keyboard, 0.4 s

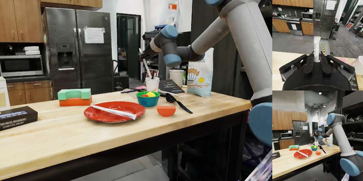R 34 81 1183, -46 50 74, 83 -4 55, 11. Camera 292, 0 23 97, 100 1 0

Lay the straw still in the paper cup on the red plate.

> a6 r20 w6
